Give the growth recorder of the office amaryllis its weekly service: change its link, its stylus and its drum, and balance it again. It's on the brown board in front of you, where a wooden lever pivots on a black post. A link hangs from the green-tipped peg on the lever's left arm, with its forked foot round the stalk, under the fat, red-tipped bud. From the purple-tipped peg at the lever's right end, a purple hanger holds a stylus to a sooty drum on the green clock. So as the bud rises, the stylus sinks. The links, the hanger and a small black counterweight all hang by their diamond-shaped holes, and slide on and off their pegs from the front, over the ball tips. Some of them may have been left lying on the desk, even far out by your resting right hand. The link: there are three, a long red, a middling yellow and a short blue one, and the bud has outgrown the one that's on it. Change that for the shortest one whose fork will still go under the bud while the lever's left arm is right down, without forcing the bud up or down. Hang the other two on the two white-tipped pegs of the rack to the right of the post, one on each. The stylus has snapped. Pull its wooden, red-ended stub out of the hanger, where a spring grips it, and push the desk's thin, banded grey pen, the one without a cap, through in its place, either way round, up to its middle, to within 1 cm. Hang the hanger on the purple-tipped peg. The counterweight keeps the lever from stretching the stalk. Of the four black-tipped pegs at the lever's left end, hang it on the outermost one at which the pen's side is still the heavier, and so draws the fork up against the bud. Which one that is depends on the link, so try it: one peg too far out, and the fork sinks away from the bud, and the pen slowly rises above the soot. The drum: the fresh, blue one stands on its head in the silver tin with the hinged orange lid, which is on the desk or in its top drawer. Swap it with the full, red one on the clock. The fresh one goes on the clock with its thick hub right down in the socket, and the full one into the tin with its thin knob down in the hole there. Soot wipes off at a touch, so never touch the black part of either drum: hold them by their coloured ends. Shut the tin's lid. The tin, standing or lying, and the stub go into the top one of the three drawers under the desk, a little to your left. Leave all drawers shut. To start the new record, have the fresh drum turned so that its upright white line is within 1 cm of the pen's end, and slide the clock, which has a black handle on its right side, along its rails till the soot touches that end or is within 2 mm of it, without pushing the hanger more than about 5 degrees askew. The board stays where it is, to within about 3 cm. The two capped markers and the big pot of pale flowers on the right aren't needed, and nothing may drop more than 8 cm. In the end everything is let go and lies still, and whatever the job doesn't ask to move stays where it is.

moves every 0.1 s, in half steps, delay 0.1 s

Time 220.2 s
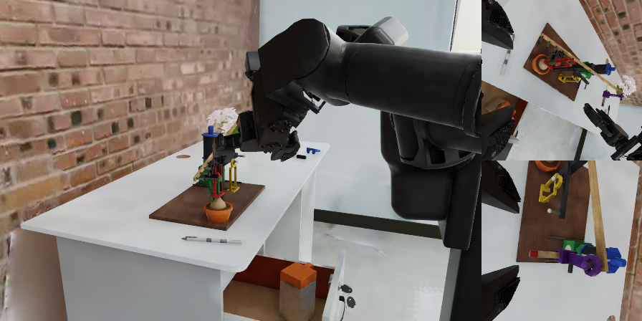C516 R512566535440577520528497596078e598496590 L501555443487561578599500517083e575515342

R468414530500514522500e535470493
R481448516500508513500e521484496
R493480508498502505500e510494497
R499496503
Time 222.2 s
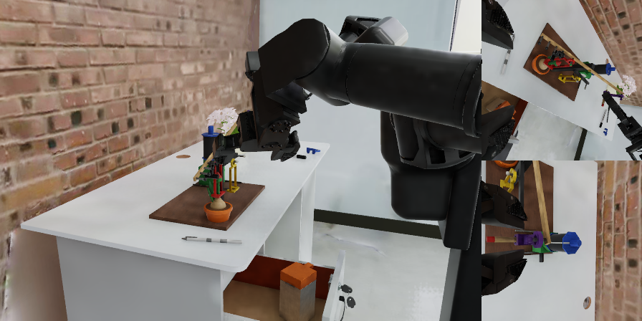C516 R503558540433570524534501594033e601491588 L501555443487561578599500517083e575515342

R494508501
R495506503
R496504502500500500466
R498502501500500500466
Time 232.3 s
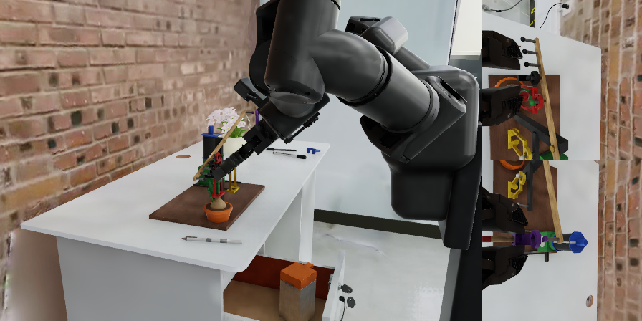C516 R509558539432570524534501594018e604491589 L484571474431569524534501594025e516501377

L493508504
L493508504e498488510
L493506504e501486511
L494502501498500501475
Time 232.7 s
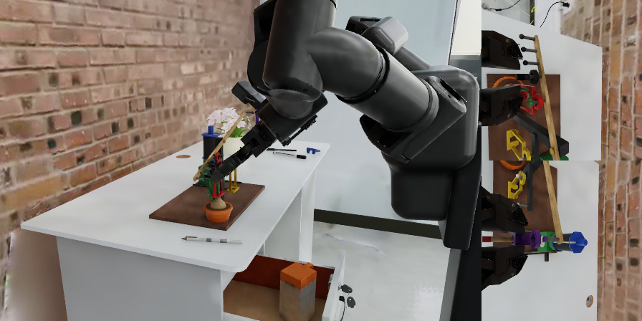C516 R509558539432570524534501594018e604491589 L483573475432569524535501594025e515500378

L496500500500500500475
L497500499500500500484
L498500501500500500490
L498500501500500500490
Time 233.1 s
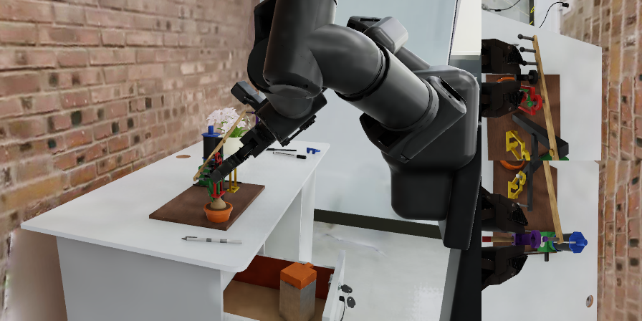C516 R509558539432570524534501594018e604491589 L482573475432569524535501594011e515499379

L498500501500500500490
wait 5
L504498498
L509496495
L509496495
L510496497
L510498497
L511498499
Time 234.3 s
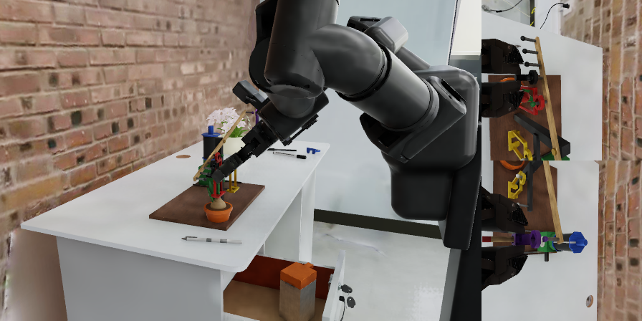C516 R509558539432570524534501594018e604491589 L484572474432569524535501594011e516499378

L510498497e505488504
L512500496e505486504
L508500498
L508500498
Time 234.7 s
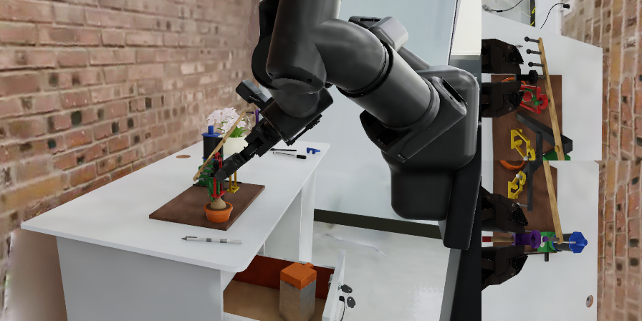C516 R509558539432570524534501594018e604491589 L485572474432569524535501594011e516498378

L510500497
L511500494
L509498495
L510498497
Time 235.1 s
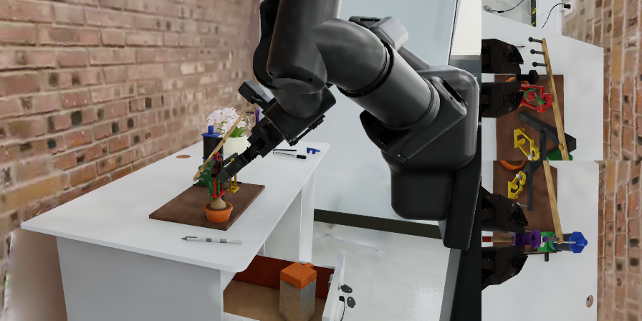C516 R509558539432570524534501594018e604491589 L487572473432569524535501594011e517497378

L510500497e503488505
L508500498e503488505
L505500497
L504500500
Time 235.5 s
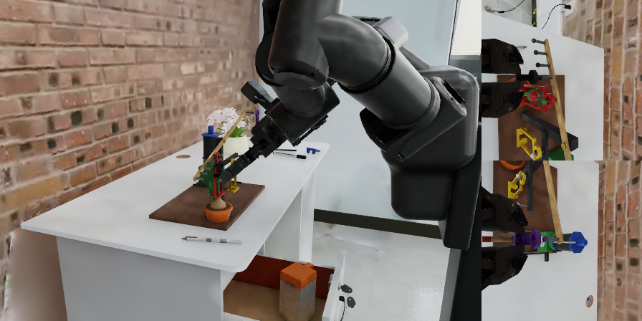C516 R509558539432570524534501594018e604491589 L488572472432569524535501594011e517496378

L503498501
hold
L494500488e509506482
L481508458e529528442
L477516438e545550416
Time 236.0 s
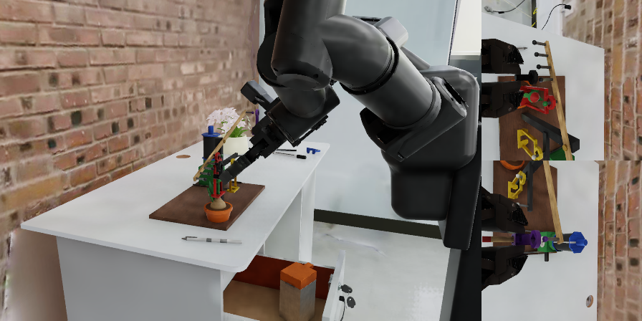C516 R509558539432570524534501594018e604491589 L487573469432569525536502593011e519498374

L485518449e538546433
L495508478e517522471
hold
hold
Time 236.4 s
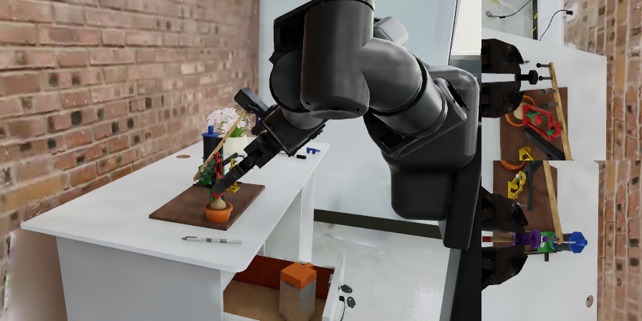C516 R509558539432570524534501594018e604491589 L484575462431569524534502594011e524504365

hold
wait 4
L497500504
L494500505502500499490
L489500506
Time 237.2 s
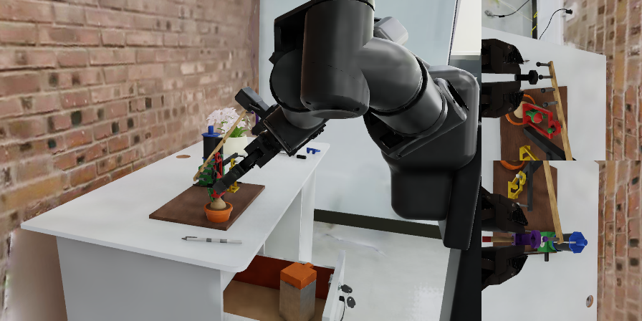C516 R509558539432570524534501594018e604491589 L485575463432569525535501594011e524504365

L488500504
L492500502
L492500502
L490500503
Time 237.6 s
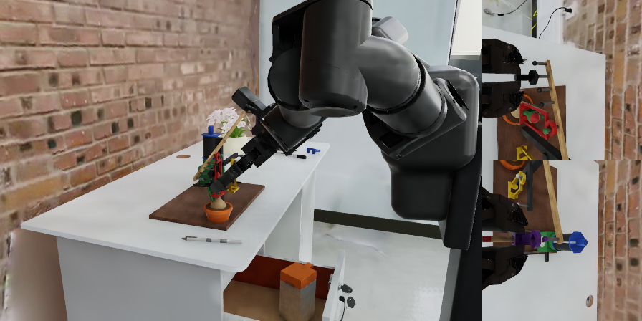C516 R509558539432570524534501594018e604491589 L483575464432569525535500594011e524504366

L490500503e499506498
L490500503e499508498
L489500501
L489500501
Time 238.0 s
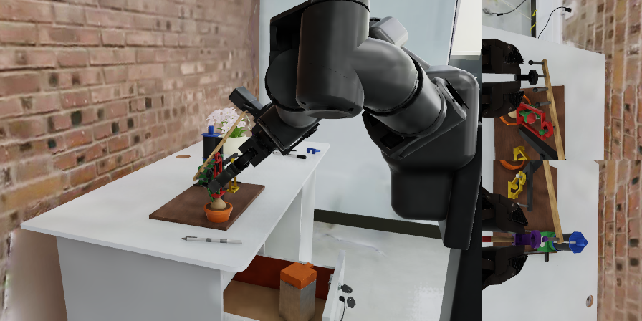C516 R509558539432570524534501594018e604491589 L481575464432569525535501594011e523504366

L490500503
L490502503
L494502501
hold
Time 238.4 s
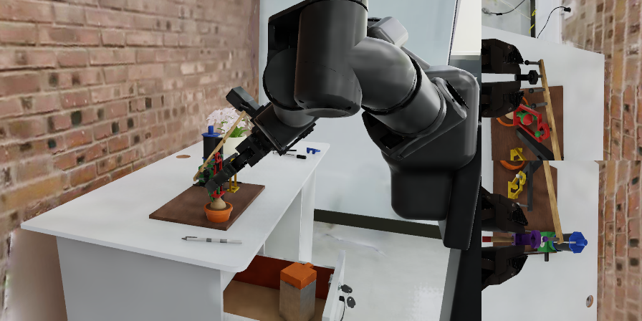C516 R509558539432570524534501594018e604491589 L480575465432569525535500594011e523503367

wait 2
L497502499497500499490
L495504498493498499490
L495502498496498500514
L497500499498500501514
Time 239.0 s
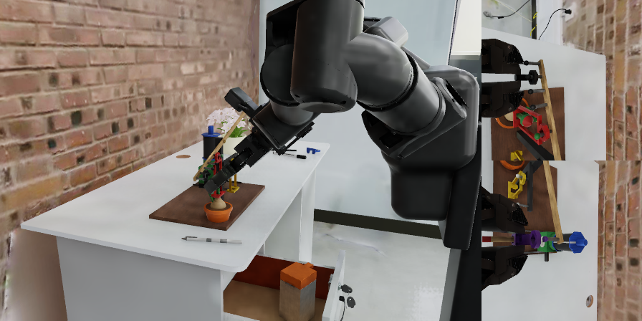C516 R509558539432570524534501594018e604491589 L480576465432570523534503594012e522502368

L499500498500500500512
L499500498500500500506
hold
hold
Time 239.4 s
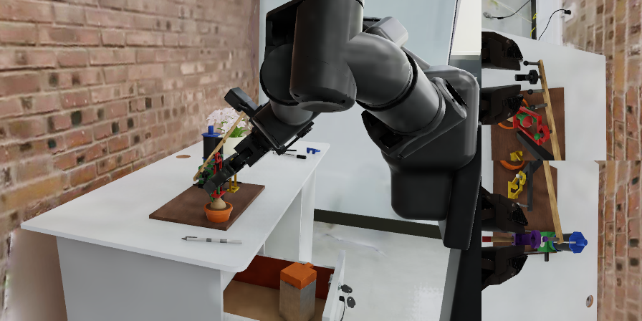C516 R509558539432570524534501594018e604491589 L480576465432570523535503594023e522502368

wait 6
L508492498e503498496
L521476493e513498486
L528474492e517500485
L515482499e509500491
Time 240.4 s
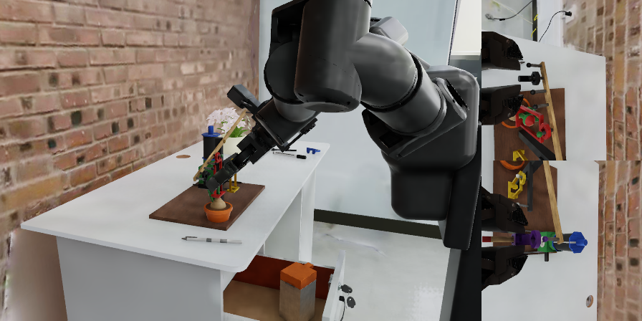C516 R509558539432570524534501594018e604491589 L482573463432570523534503594023e524502367

L506494499
hold
hold
hold
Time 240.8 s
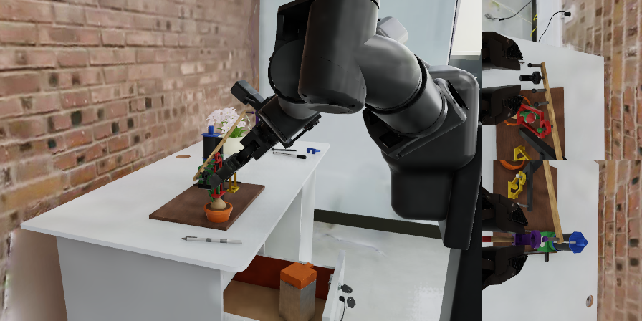C516 R509558539432570524534501594018e604491589 L483572463432570523534503594023e524502366

hold
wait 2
L506492508e499496503
L521470523501508497500e502490504
L541446540503518496500e507486501
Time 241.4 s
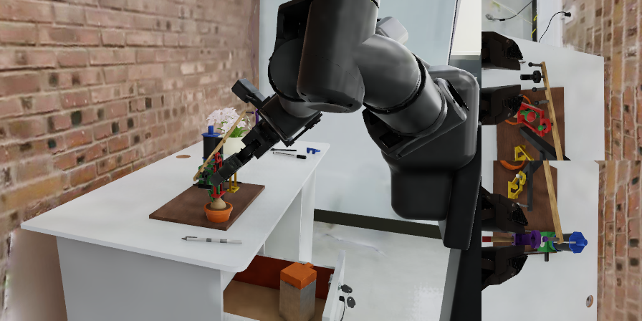C516 R509558539432570524534501594018e604491589 L486570465434571524537503593023e525501366

L552426548504522498500e509482500
L553430542504520500500e508482503
L537450528503514501500e505488502
L518478513501506502500e501494502
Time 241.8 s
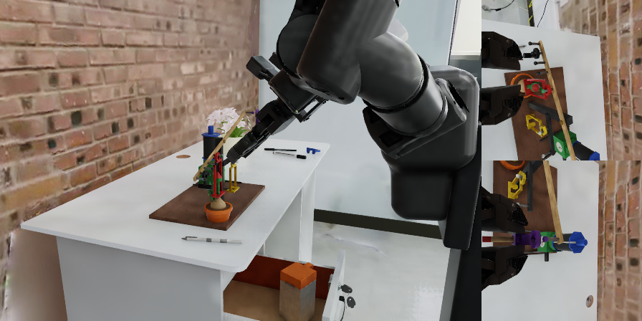C516 R509558539432570524534501594018e604491589 L496558472439571534549501587023e526499366

L503494505
hold
hold
hold
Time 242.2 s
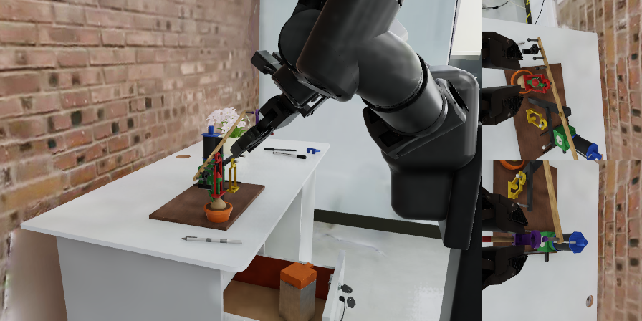C516 R509558539432570524534501594018e604491589 L496557473438571534549501587023e525498368

L490500503498498496500e491498509
L467498510494490492500e473492534
L447496528491482487500e448490565
L452500547492480480500e436500585
L472504555494484476500e438512584
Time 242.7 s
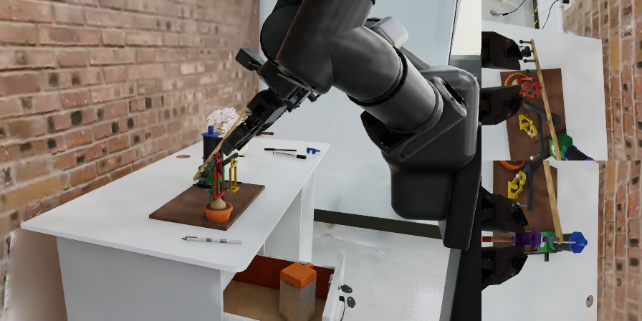C516 R509558539432570524534501594018e604491589 L488556477442578523539502592023e519497376

L489504544497492481500e458514558
L496502522500498491500e482508527
L499502507
hold
